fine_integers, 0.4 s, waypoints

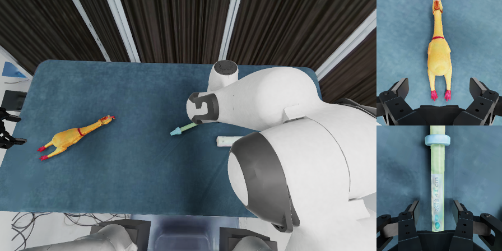R 542 -98 26, 0 0 -100, -88 -48 0, 46. L 348 577 202, 19 -29 -94, -83 -55 0, 85. Camera 144 -19 844, 38 4 -92, 8 -100 -1
54189,-9784,2552,27032,-15970,50,4628,34820,57707,20209,25887,-13933,4554,8479

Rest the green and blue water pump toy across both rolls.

54086,-9994,2533,27099,-15947,32,4628,34804,57704,20231,25882,-13935,4552,8500
